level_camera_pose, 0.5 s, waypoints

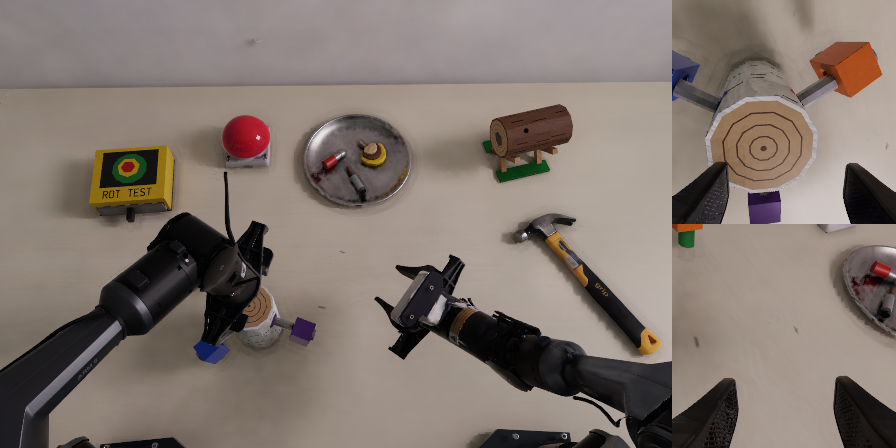R 85 780 261, -60 55 58, 57 -22 79, 51. L -125 717 232, 9 99 12, 35 -14 93, 62. Camera 876, 0 90 43, 100 0 0
R521695315440555558557478579051 L469679308509599512535486593062

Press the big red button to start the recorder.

R537698328461565566565469569052 L470673321508597523549476584000
